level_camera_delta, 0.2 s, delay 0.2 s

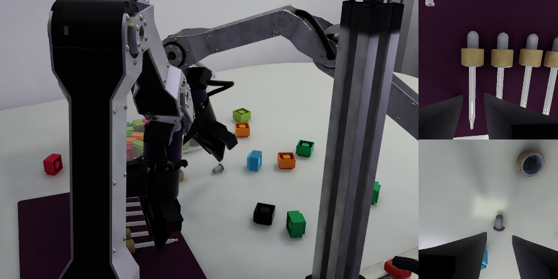R 9 468 859, 26 91 32, -66 -7 75, 28. L -82 498 631, -10 99 -3, -34 -1 94, 22. Camera 518, 0 46 89, 100 0 0

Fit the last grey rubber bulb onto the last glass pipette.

R500500500500500500499 L500491500500500500501
